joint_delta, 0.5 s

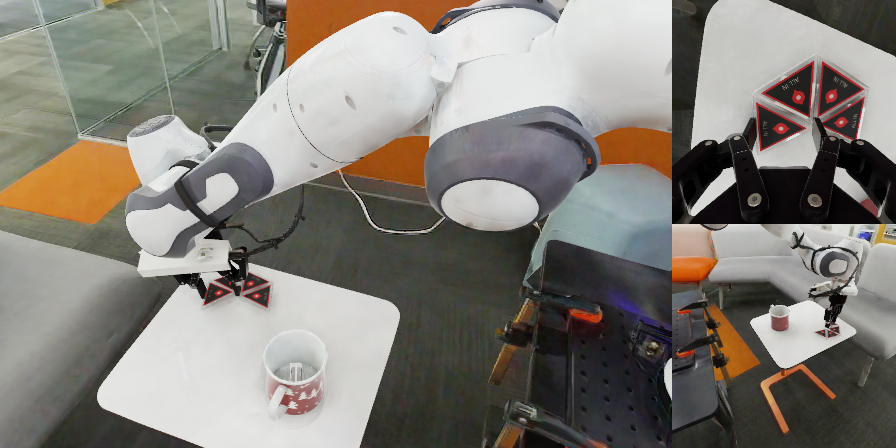R joints 11 87 -24 -48 23 123 57, 712 -37 16, -14 -8 -99, -90 -40 16, 61. Camera 312 412 632, 29 -73 -61, -91 -40 5

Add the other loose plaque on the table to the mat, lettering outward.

R495488516485492511491460
